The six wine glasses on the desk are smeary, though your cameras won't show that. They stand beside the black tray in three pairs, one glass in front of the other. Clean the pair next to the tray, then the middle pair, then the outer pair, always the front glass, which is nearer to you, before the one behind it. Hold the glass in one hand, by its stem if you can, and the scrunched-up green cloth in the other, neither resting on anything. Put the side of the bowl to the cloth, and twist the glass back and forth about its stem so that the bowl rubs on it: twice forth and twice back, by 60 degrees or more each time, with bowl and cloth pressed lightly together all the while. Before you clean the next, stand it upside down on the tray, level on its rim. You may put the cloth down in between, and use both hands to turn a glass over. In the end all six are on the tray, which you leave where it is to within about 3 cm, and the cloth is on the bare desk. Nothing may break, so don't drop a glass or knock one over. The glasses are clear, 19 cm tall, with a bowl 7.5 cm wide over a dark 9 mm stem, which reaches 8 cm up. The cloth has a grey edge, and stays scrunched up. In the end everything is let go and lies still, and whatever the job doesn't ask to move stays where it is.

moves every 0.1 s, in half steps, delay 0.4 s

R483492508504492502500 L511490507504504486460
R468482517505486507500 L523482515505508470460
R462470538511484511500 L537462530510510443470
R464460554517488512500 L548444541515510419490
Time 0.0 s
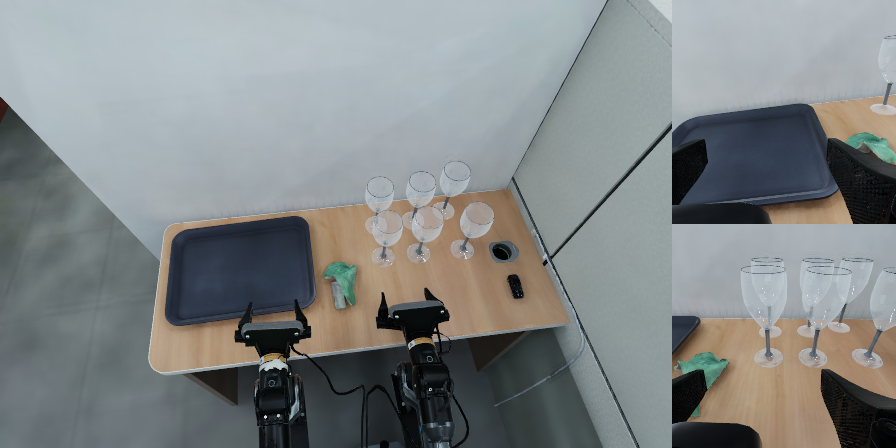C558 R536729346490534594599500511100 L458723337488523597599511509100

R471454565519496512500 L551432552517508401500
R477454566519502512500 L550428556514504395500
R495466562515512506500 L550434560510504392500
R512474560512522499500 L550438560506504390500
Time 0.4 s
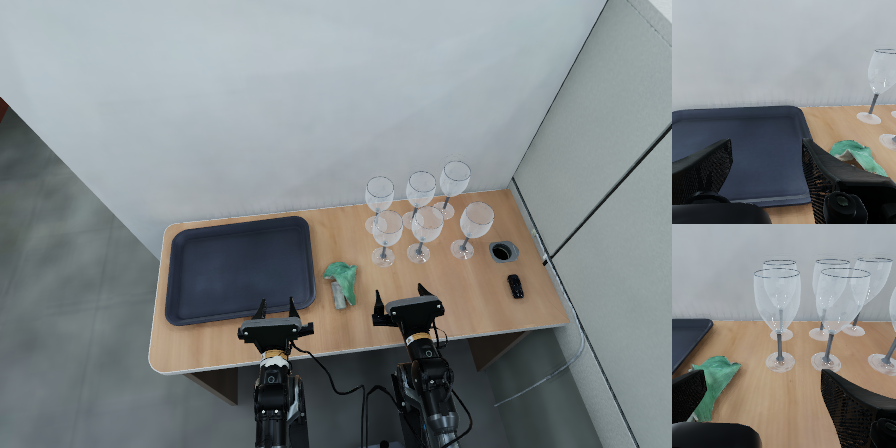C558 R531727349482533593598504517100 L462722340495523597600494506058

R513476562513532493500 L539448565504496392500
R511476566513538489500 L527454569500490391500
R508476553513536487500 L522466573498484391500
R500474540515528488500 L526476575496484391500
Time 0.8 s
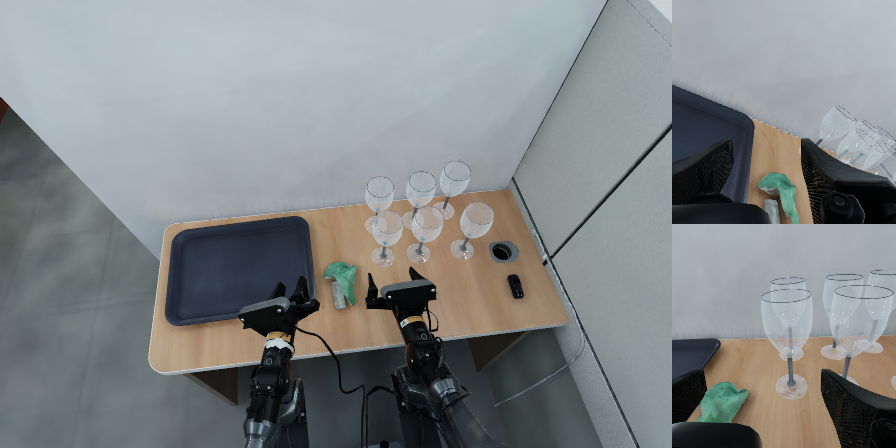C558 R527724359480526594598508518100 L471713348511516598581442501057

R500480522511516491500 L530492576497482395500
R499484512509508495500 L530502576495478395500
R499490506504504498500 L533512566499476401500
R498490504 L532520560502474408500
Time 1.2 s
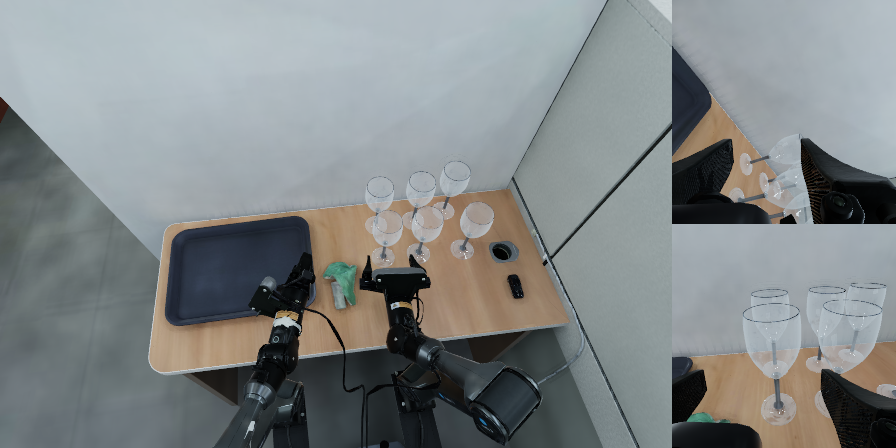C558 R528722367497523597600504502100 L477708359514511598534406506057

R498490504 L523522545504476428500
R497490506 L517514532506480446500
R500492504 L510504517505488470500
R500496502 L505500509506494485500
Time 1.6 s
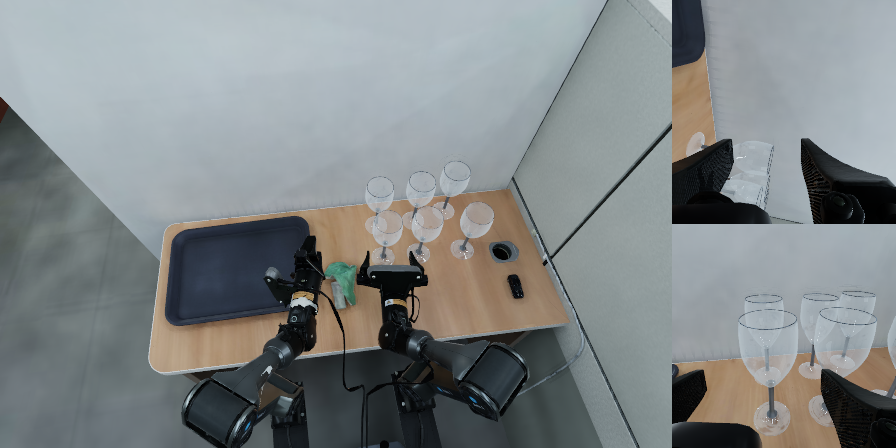C558 R528721369502521598600500498100 L483711370508510599478403512057

L502496504505498494500
L502496504
L502498504
L502498502
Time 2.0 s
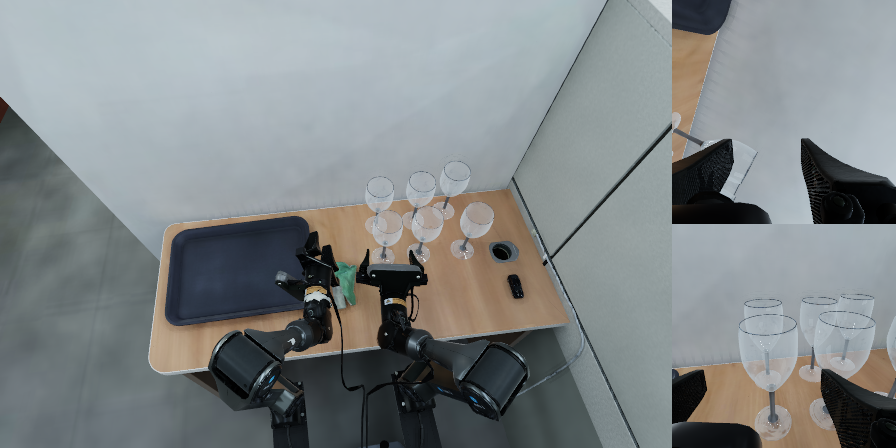C558 R528720370503519598600501497100 L485714375501508600451413507057

hold
hold
hold
hold
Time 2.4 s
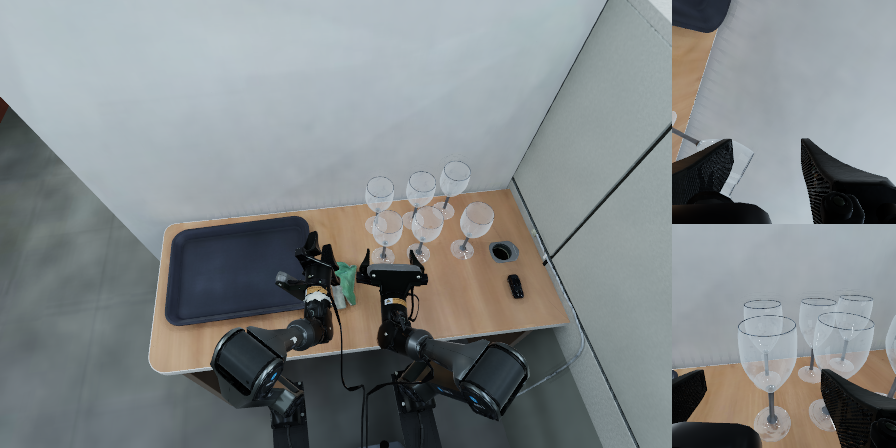C558 R528720370503519598600501497100 L485714375500507600450414506057

hold
hold
hold
R498500516
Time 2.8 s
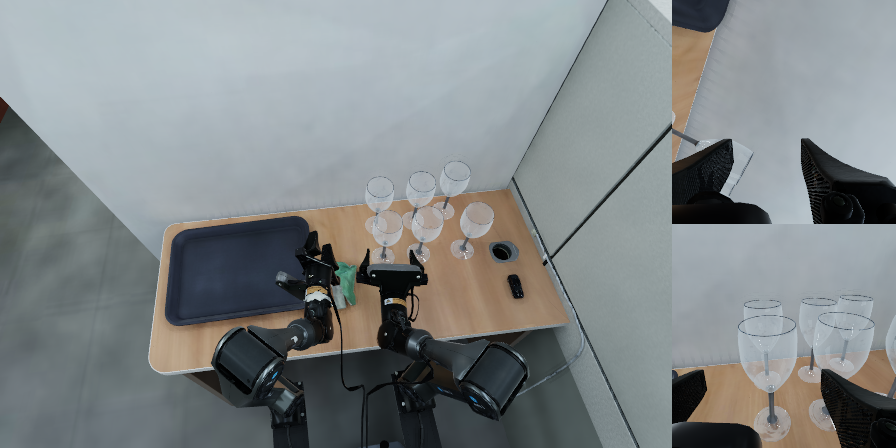C558 R528720370503519598600501497100 L485713375500506600450414505057

R497500530502500498500
R498506554
R498516570
R499520578
R498520576497496506500
R501516561497498506500
R503516547
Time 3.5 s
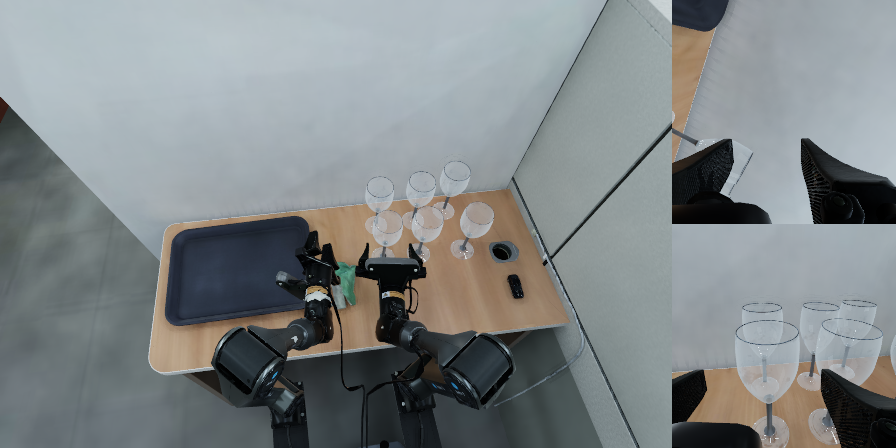C558 R528720375504518598600498496100 L485713375500506600450414505057

R503512525
R505508511
R504504502
R506504501
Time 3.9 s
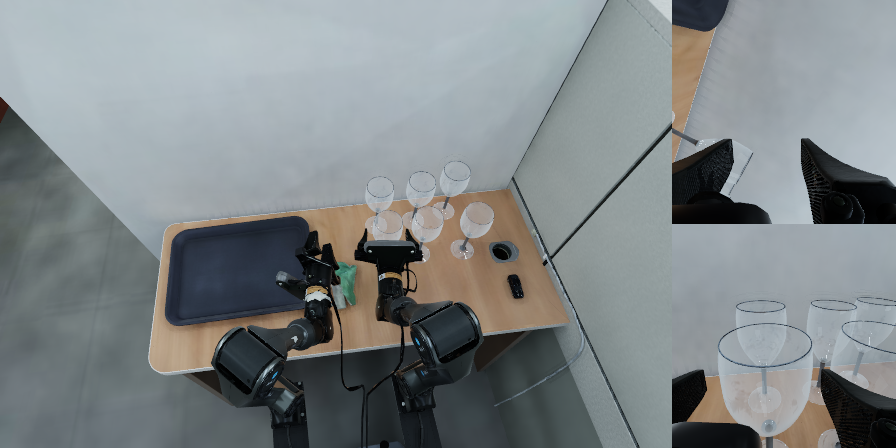C558 R527723387503518598600499497100 L485713375500506600450414505057

R504504500
R504504500
R504504500
R504504500
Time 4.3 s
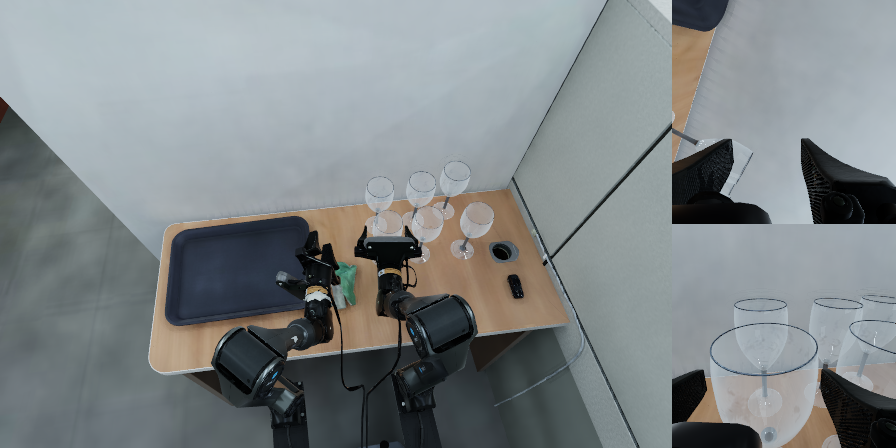C558 R527724389502519598600499498100 L485713375500506600450414505057

hold
hold
hold
hold
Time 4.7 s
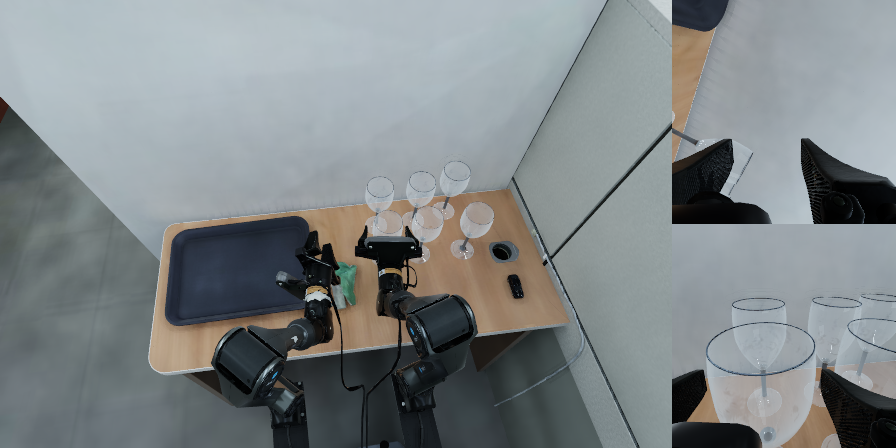C558 R528725390503519598600500497100 L485713375500506600450414505057

R500500500500498500492
R500500500500498500492
R498500498500500500485
R498500498500500500485
R500500498500500500485
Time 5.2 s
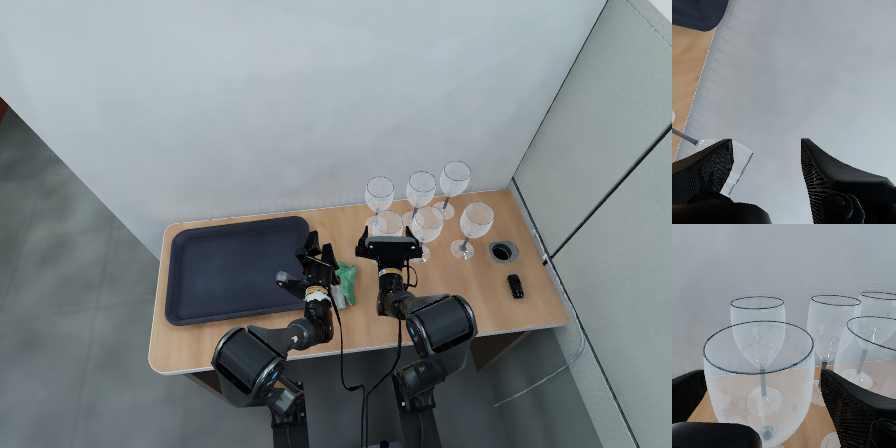C558 R528725390503520598600500497098 L485713375500506600450414505057

R500500498500500500485
R500500498500500500485
R500500498500500498492
R500482496500500498492
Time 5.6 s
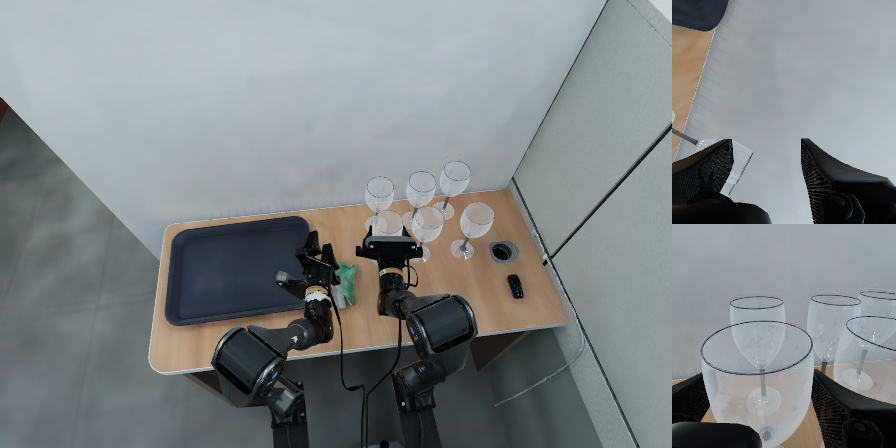C558 R528725390503520598600500497078 L485713375500506600450414505057

R501464494500500498492
R488454499503496512490
R473446507509492527490
R450446517510486551490
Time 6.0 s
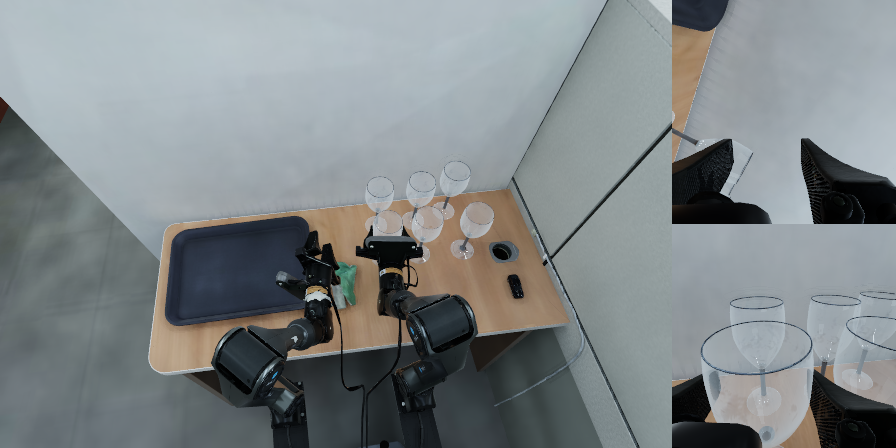C558 R528725390503520598600500497076 L485713375500506600450414505057

R431448523513480568490
R423448524509476581490
R425448522507474585490
R440442520503472587490
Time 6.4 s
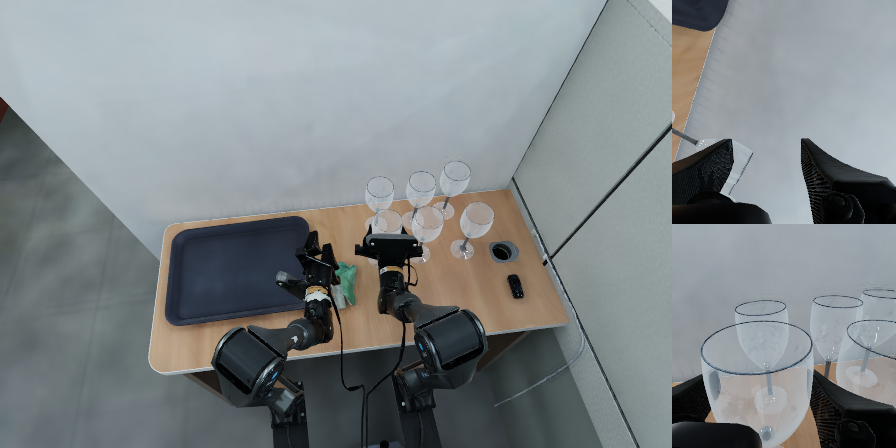C558 R526722389499522597600508499076 L485713375500506600450414505057

R450436517501472585490
R467426510499472578490
R477422504500474572490
R488428501502480557490
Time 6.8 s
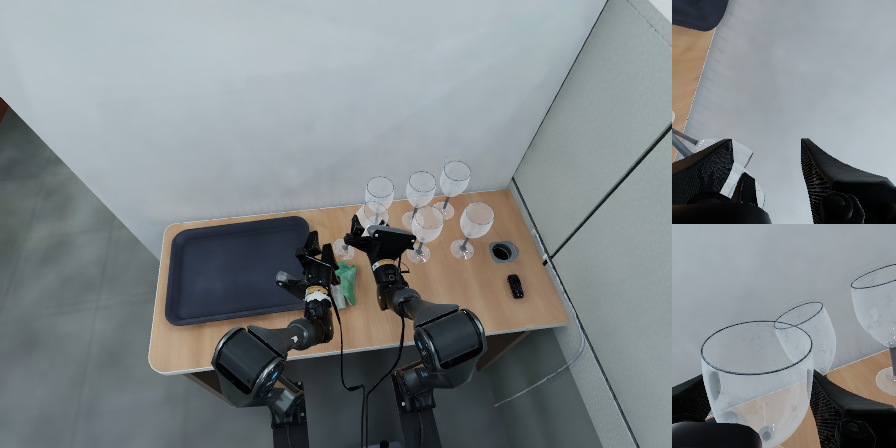C558 R514716392480516597587549510076 L485713375500506600450414505057

R492432497505484543490
R496442498509490525490
R498452498510494515490
R498458500513496507490
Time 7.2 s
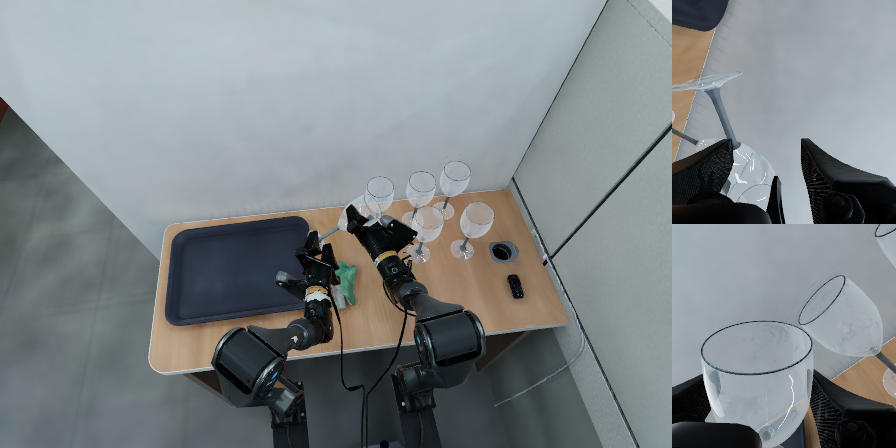C558 R510711393465511593561578514076 L485713375500506600450414505057

R500462502513498506490
R500462502513498506490
R500462502511500505490
R500470502510500505490
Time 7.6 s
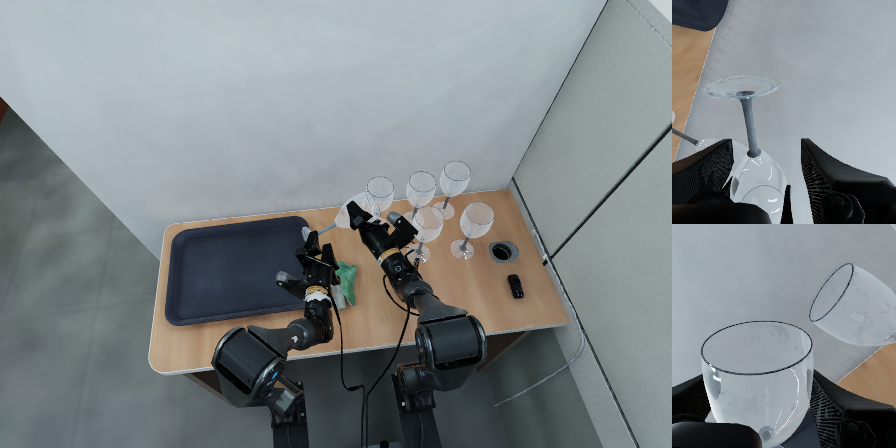C558 R509707393458507590546587515076 L485713375500506600450414505057

R500480500506500503490
R500490500
R500496500
hold
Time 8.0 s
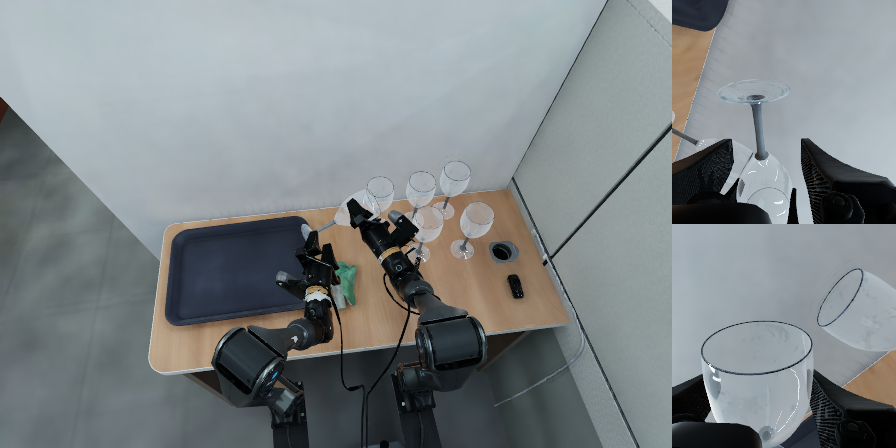C558 R509705393458504590545588517076 L485713375500506600450414505057

hold
hold
L504502521500500502483
L507502543500500502483
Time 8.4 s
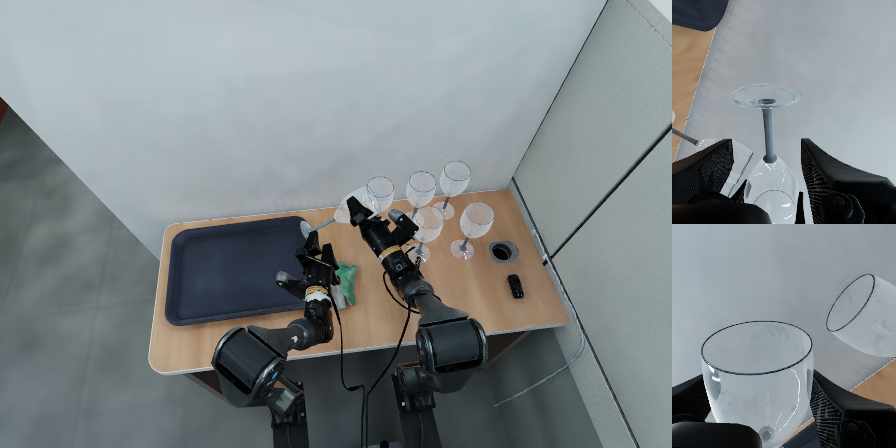C558 R508702393457501590544588520076 L485713375500506600450414505057

L507502567500502502491
L503504583
L500508572
L500510556
L497510532
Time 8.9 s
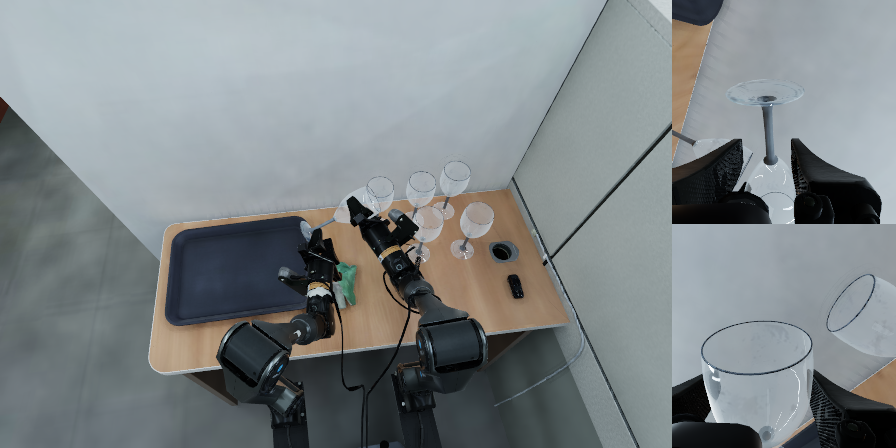C558 R508702393457501590544588520076 L487713379501505600450413505041

L494508515
L493506505
L494506501
L494506501
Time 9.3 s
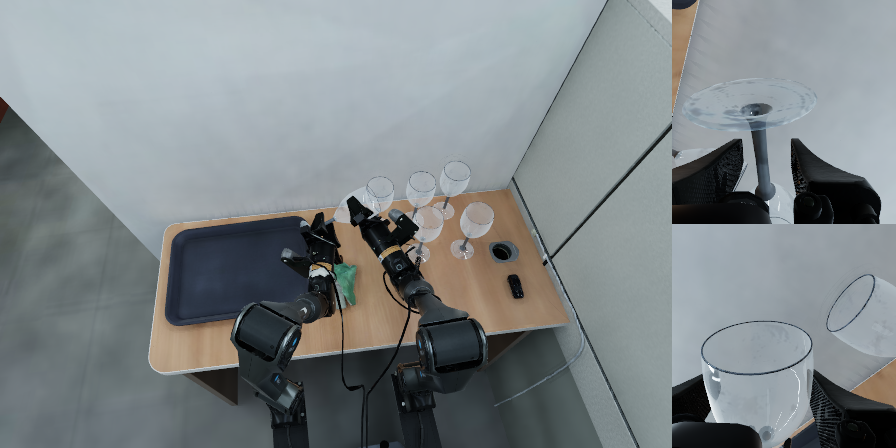C558 R508702393457501590544588520076 L488713390502505600451413505041

L494506501
L496504502
hold
hold
hold
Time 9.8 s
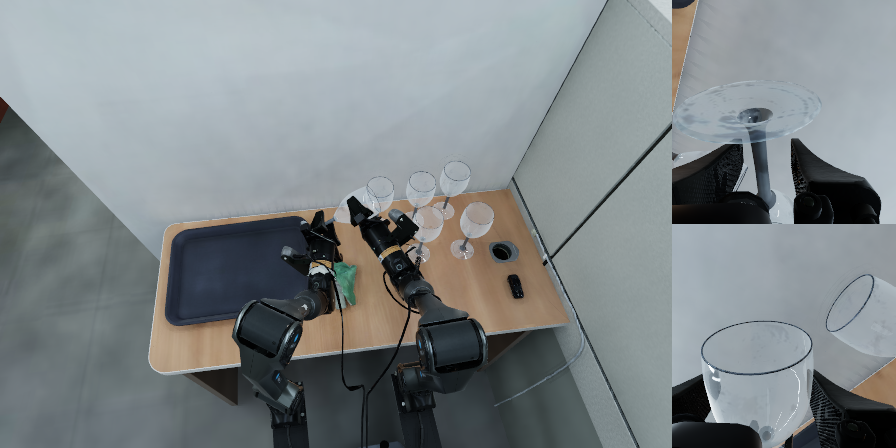C558 R509702393457501590544588520076 L487714391502505600451413506041

hold
hold
L500500500502500500460
L500500500500500500460
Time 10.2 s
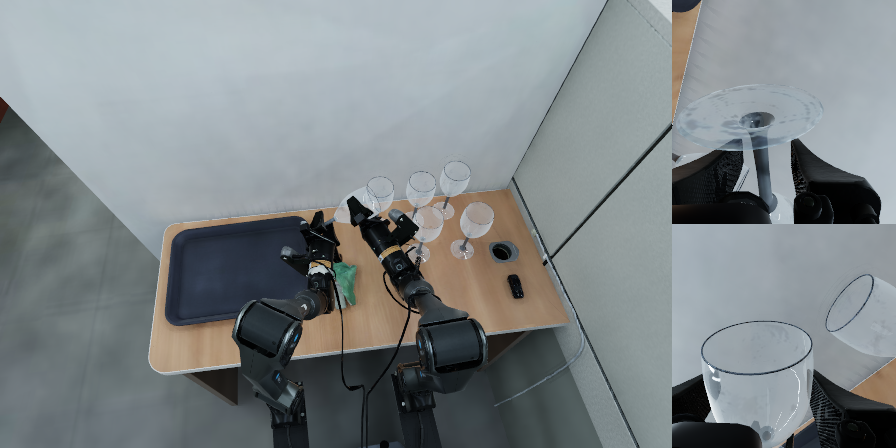C558 R509702393457501590544588519076 L487714392502506600451413506041

L500500500500500500474
L498498500502500500494
L500498500502500500494
L500498500502500500494
hold
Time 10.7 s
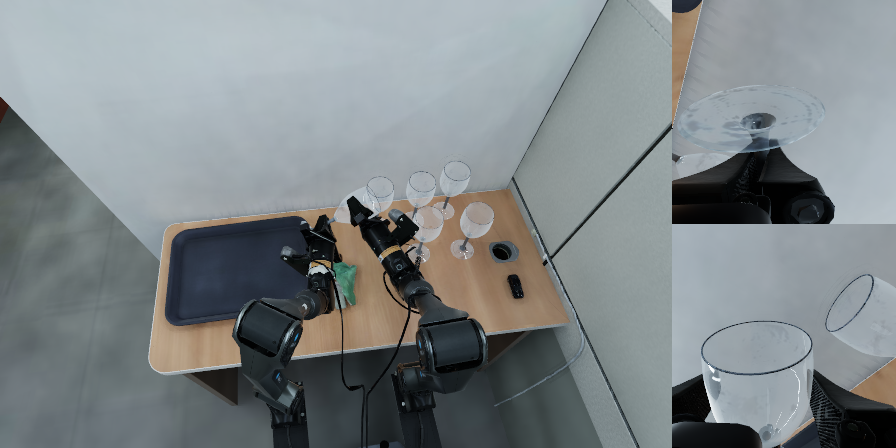C558 R509702393457501590544588519076 L487715392502506600451413506007

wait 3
R500500500500500500525
R500502500500500500525 L498498498
R513502477500500500516
R525504454 L498494498
R530516429498500496500 L498494500
R528530414497500492500 L500494500
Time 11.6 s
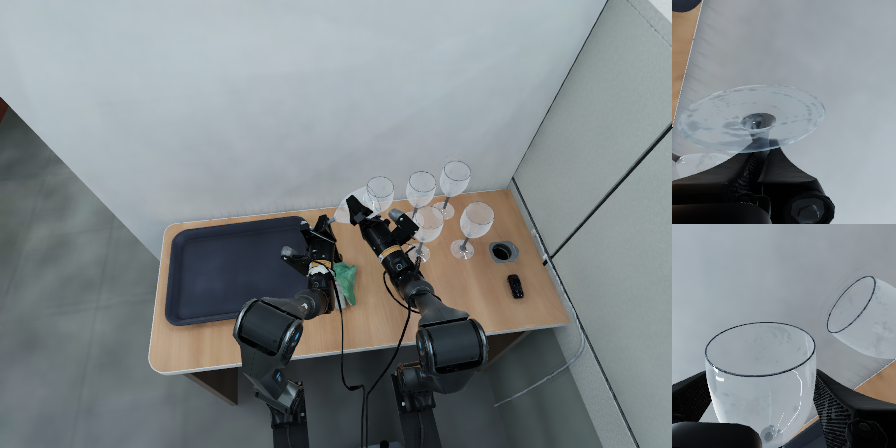C558 R509702393458501591544588520083 L487715392502506600451413506006

R512558423496508477500 L503480510507504513494
R499580437496514463500 L508468519514512524494
R492614445488516444500 L514448536525522549494
R494636447481516434500 L521430547533530566494
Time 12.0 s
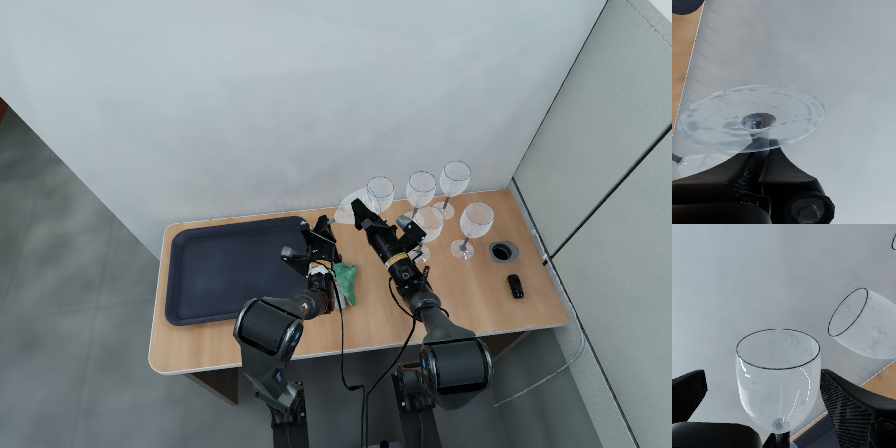C558 R513699386459498591543588522099 L487715392502507600451413507006

R488648446474510425500 L525430549539534583494
R482650448472504423500 L525436543541534589494
R473646449473500415500 L524454535540534593494
R470636446478498411500 L523464529540532593494
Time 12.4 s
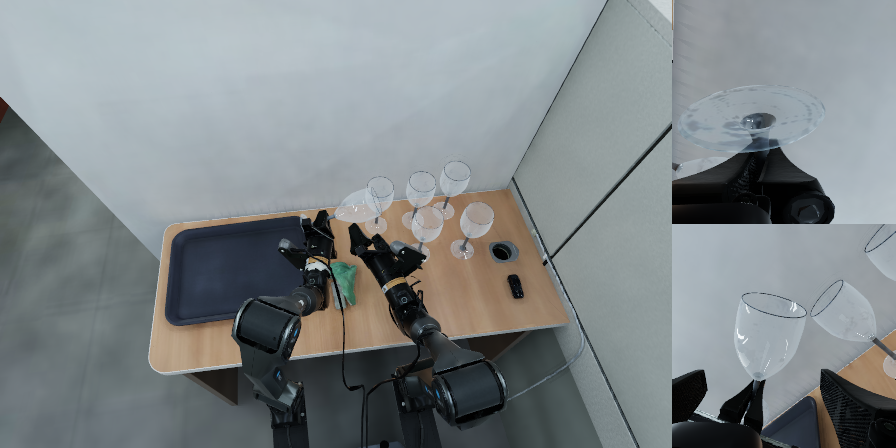C558 R512706377463502593556580521099 L487712394506503600462408505006

R476612445488498410500 L520480522540532593494
R482590448495498413500 L516490520540532593494
R490560459500498430500 L512504515540532593494
R500542466502498444500 L509514511540532593494
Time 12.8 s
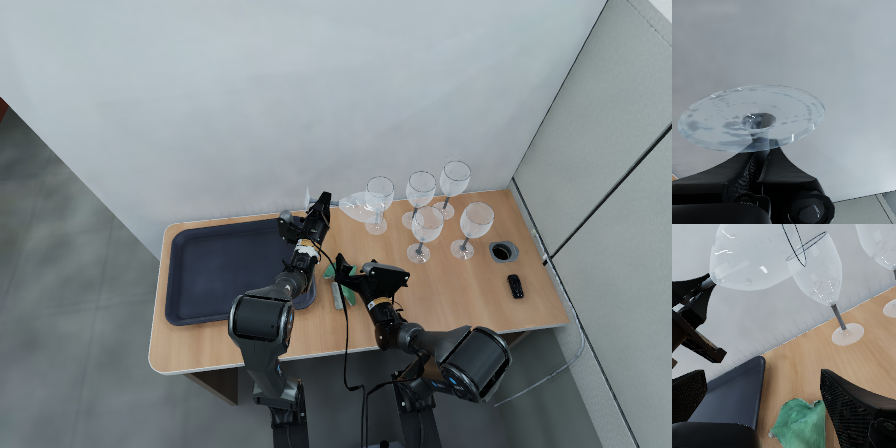C558 R506729367471529591586551511099 L490703402531490594514402484006

R504526478502498464500 L505528507542532591494
R507516489500498478500 L501536506542534591494
R506510497501498488500 L495542506541534585494
R504510498501498492500 L491546505540534579494
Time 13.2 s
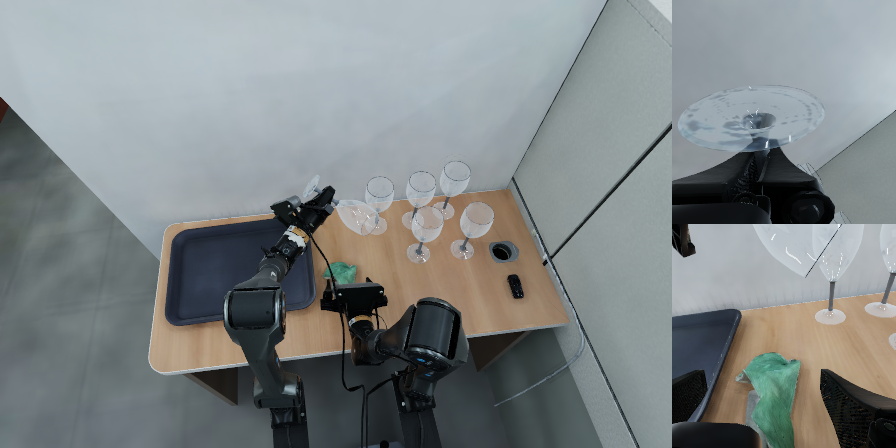C558 R502742359484541590599512512099 L492702405554493584555428458006

R504510498501498492500 L487540505531528562494
R502510496499496492500 L487532505523520547494
R502508496499496494500 L489514505513510526494
R502506498 L493502507507502511494
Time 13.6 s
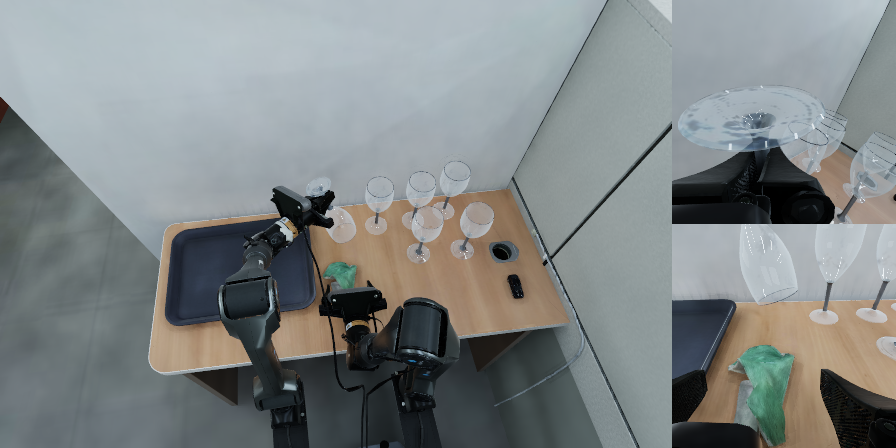C558 R502743358488542590599503511099 L492709405571507570569473433006

R502506498 L495496510
R504504498 L495494511
R504504498 L495494511
R504504498 L495494511
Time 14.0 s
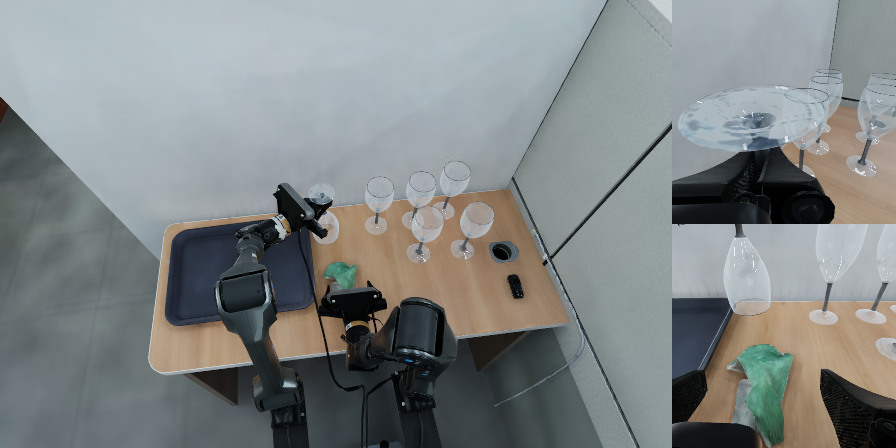C558 R502744358489541590599501512099 L491714404577518562563499422006

L495494510
L495496508
L497496506
L497498506
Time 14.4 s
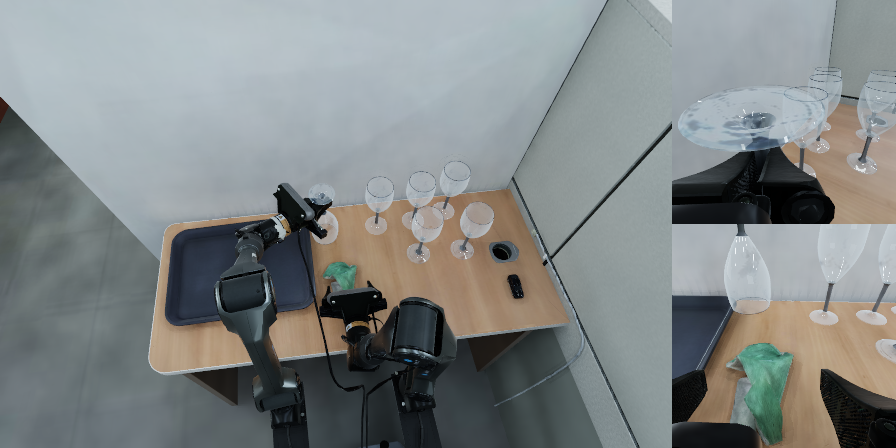C558 R503744358488542590599500513099 L491714404577518561562500422006

L498500504
hold
hold
hold
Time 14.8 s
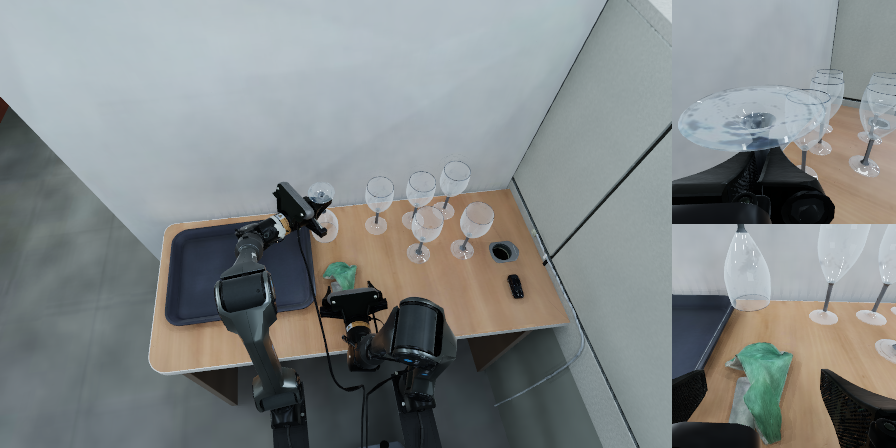C558 R503744357488542590599499513099 L490713405577517562563500422006

hold
R495518506492502501492
R493538511484502500492
R492562515472500499485
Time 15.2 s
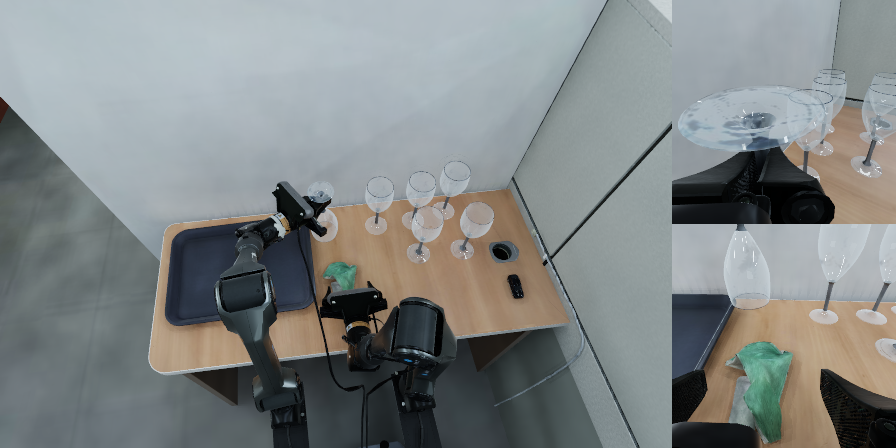C558 R503744357488542590599499513099 L490713405576517562563501423006

R488572517468500498485
R488562515472500501485
R489548511478502502485
R491524509488502503486
R491510507494502503492
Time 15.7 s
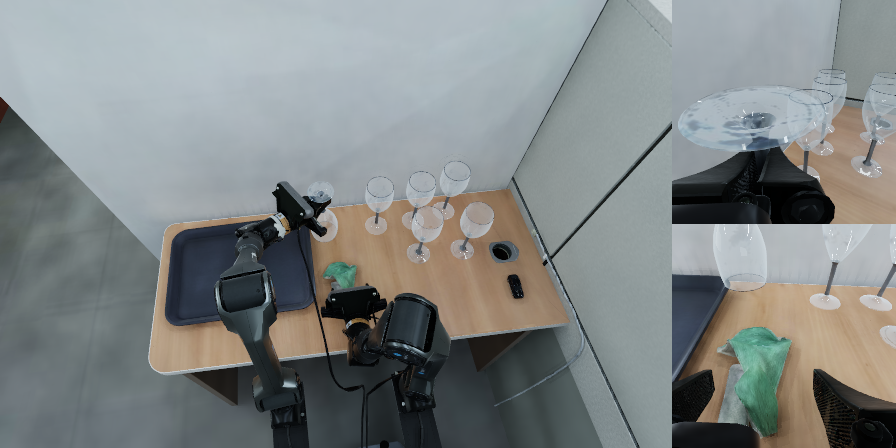C558 R503752358490552585599498513083 L490713405576517563563501423006

R491500507
R491498507
R491496507
R493496507
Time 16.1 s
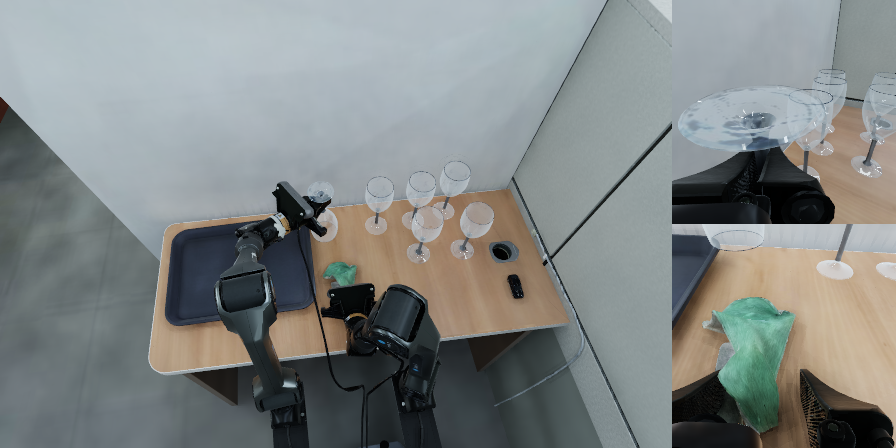C558 R503759359491562578599498513062 L490713405576517563563501423006

R493496505
R496498504
hold
hold
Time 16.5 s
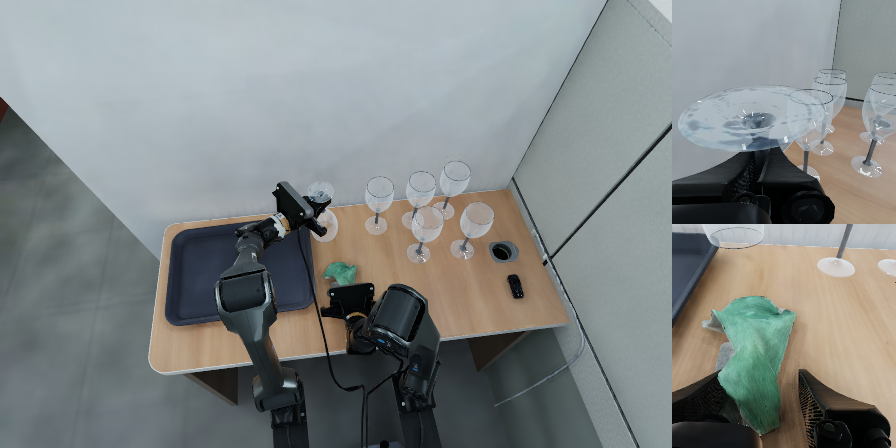C558 R503760359491563577599499513061 L490713405576517563563500423006

hold
hold
R502500500502500500460
R502500500502500500460
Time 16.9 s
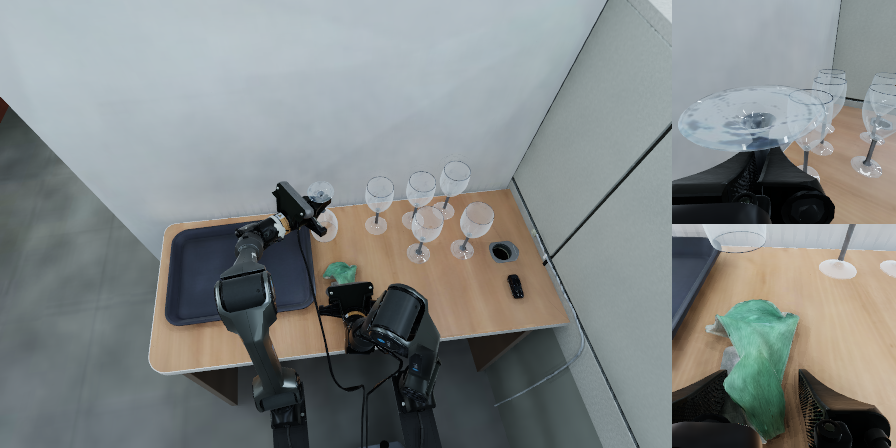C558 R502759360490562578599500513061 L490713405576517563563500423006

R502498500502500500460
R502498500502500500470
R502498500502500500471
R502498500502500498471
R504478500502498498471
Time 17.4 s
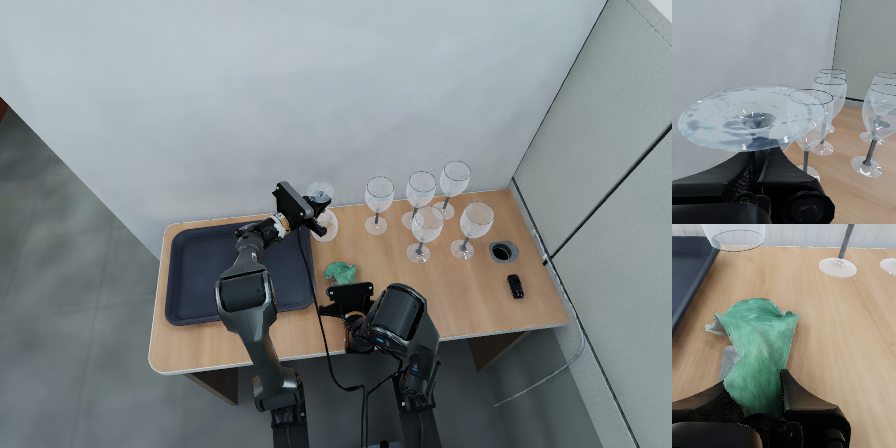C558 R502760360490562578599500512030 L490713405576517563563500423006

R504460500
R514454518506496499490
R523460531506492499490
R537468544510484499490
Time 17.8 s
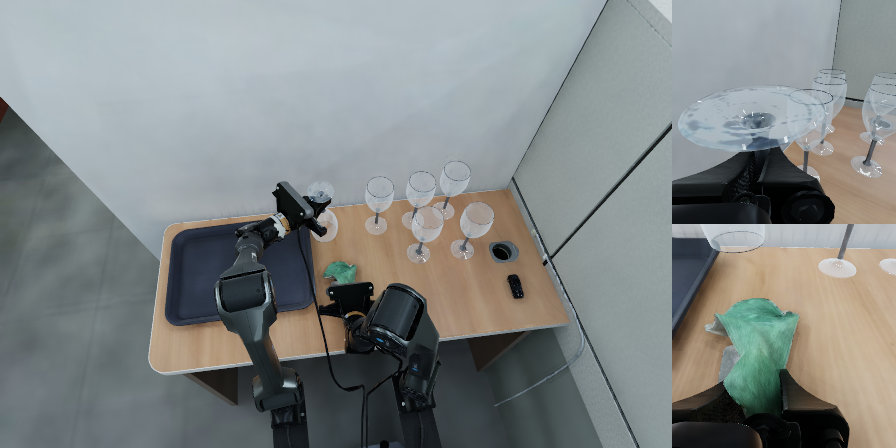C558 R502759360490562578599500512030 L490713405576517563563500423006

R549474546512476497490
R546484535513468495490
R538492524511466495490
R517498514506460499490
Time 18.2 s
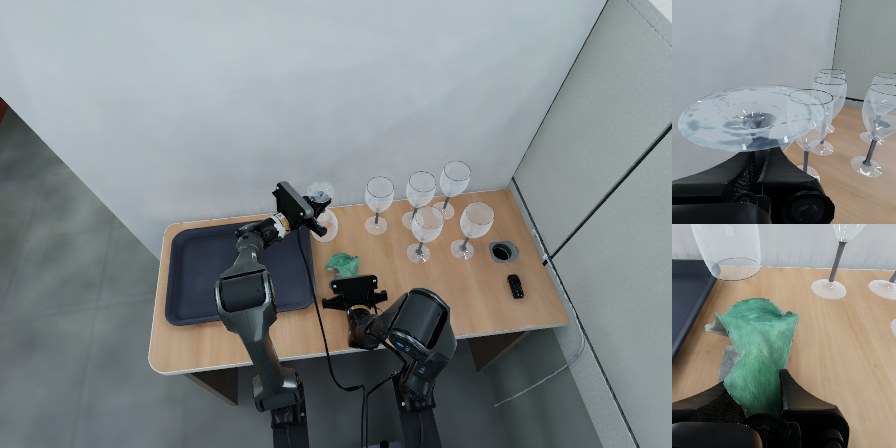C558 R505752364489558581599499514030 L490713405576517563563500423006

R503502510506458501490
R483506504503452510490
R472510497500448516490
R470502503499446524490
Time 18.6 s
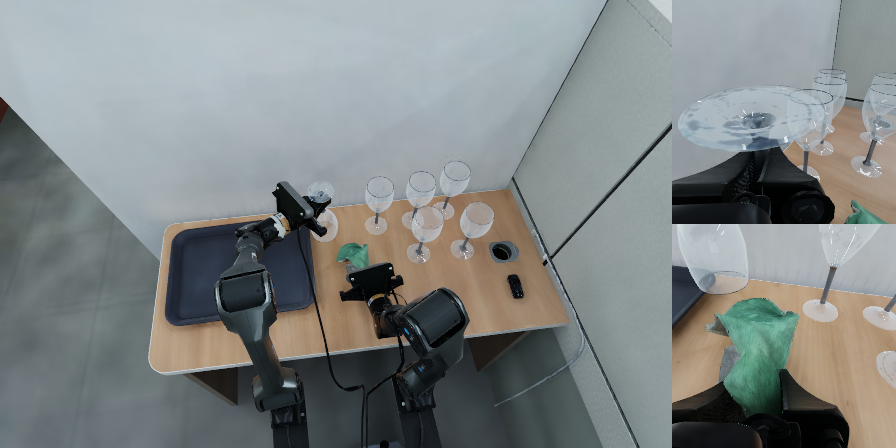C558 R514751371479554581596496528030 L490713405576517563563500423006

R470488517503444526490
R495476546512448519490
R519470566517450512490
R537474570518460502490
